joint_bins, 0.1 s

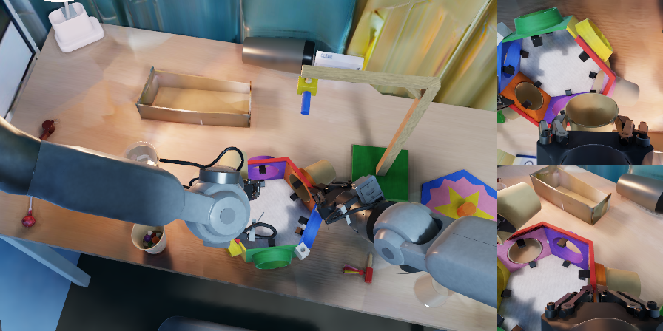R joints 27 44 -101 100 90 -6 11, 528 -74 103, 46 48 -75, 72 -69 0, 8. L joints -33 -60 94 -110 37 11 61, 484 87 164, 46 2 -89, -9 100 -2, 70. Camera 120 -13 1089, 40 7 -91, 18 -98 0

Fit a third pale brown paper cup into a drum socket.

128 128 128 128 128 128 128 0 129 123 125 131 125 129 130 83
